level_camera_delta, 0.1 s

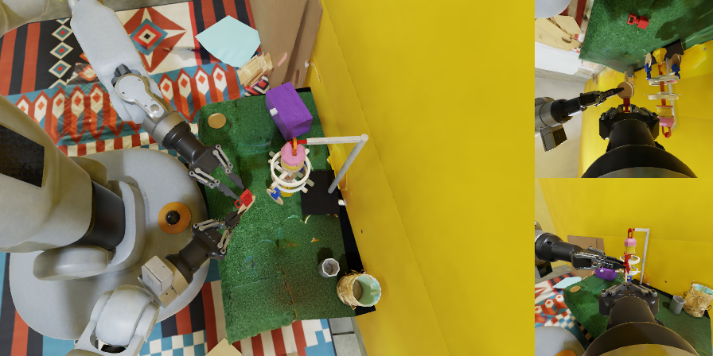R -55 657 164, 62 34 71, 76 -1 -65, 2. L -53 607 185, 74 24 -63, 65 0 76, 19. Camera 848, 0 94 35, 100 0 0

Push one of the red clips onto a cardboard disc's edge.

R500500500500500500498 L500510499500500500487
